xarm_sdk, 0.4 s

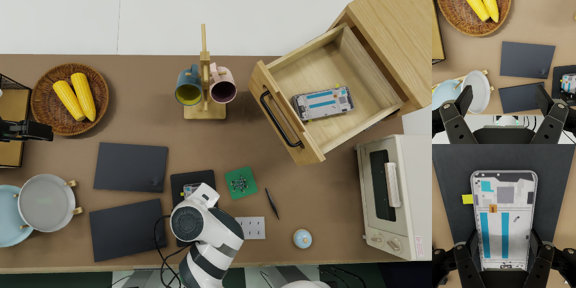R 378 72 14, -1 0 -100, 10 -99 0, 76. L 571 412 355, 3 0 -100, 0 -100 0, 88. Camera 468 28 873, 16 -4 -99, -2 -100 3
right.set_servo_cartesian([378.1, 71.6, 14.2, 179.9, 0.7, 6.0])
right.set_gripper_position(735)
left.set_servo_cartesian([571.2, 412.4, 355.4, -179.8, -1.8, 0.0])
left.set_gripper_position(850)

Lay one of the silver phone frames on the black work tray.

right.set_servo_cartesian([379.9, 73.1, 11.8, 180.1, 0.4, 6.0])
right.set_gripper_position(850)
